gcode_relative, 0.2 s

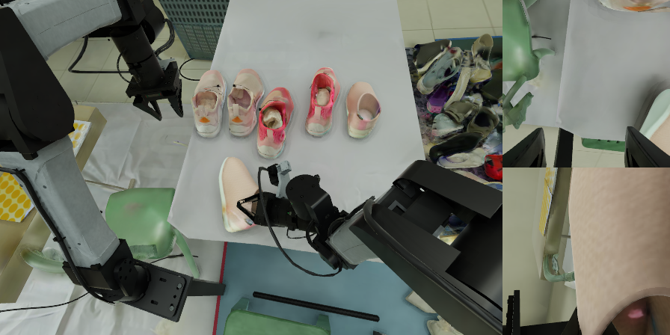R 212 153 76, 6 94 -34, 26 -35 -90, 8. L 361 363 177, -19 -6 -98, 32 -95 0, 50. Camera 63 8 630, 39 25 -89, 26 -95 -15

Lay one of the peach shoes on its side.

T1 G91 G1 X1.2 Y-5.8 Z5.3 A-2.2 B-1.3 C0.1 S22.9
T2 G91 G1 X0.0 Y0.0 Z0.0 A0.0 B0.0 C0.0 S49.7
